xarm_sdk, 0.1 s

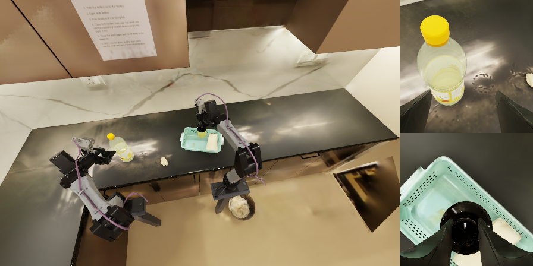R 373 -200 209, 70 34 -63, 43 -90 -1, 26. L 241 326 258, 86 -43 -29, -44 -90 4, 68. Camera -233 -82 971, 57 -10 -82, -18 -98 0
right.set_servo_cartesian([373.5, -199.8, 208.8, -179.0, -50.9, 24.7])
right.set_gripper_position(250)
left.set_servo_cartesian([240.6, 326.2, 258.0, 171.2, -73.1, -17.5])
left.set_gripper_position(661)

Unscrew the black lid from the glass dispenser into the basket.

right.set_servo_cartesian([367.5, -180.4, 247.3, -180.0, -54.2, 25.3])
right.set_gripper_position(0)
left.set_servo_cartesian([231.3, 281.9, 251.7, 175.5, -75.9, -32.7])
left.set_gripper_position(666)
